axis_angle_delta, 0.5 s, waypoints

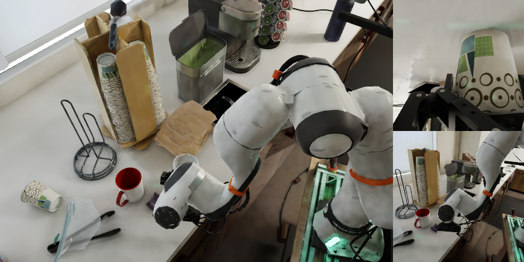R 531 16 57, 20 -74 -64, 97 26 0, 79. Camera 278 530 1026, 23 -57 -79, -93 -38 0

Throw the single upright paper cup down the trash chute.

position: -0.1 0.0 7.8; rotation: -0.08 0.49 -0.87 0.3; gripper: 7.9
